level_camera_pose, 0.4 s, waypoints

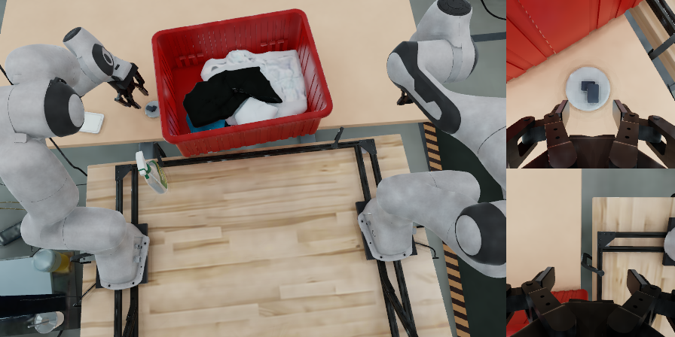R 423 916 557, 1 100 -1, 7 -1 -100, 85. L -440 1147 664, 35 93 -14, -37 0 -93, 52. Camera 1217, -1 95 32, 100 1 0
R606729389501600499507499400085 L390787416535593486463500407052

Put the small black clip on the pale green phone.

L393795414535593486463500407052
